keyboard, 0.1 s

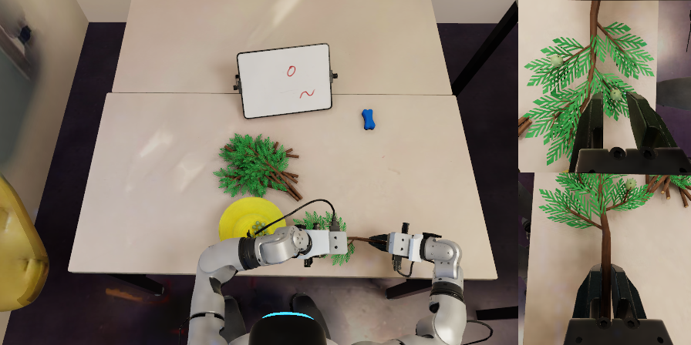R 277 937 215, -78 56 28, 17 -25 95, 9. L 147 918 198, 52 84 14, 0 16 -99, 22. Camera 1008, -1 92 40, 100 1 0

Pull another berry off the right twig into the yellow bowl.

R> x9 L> d1 f2 w1
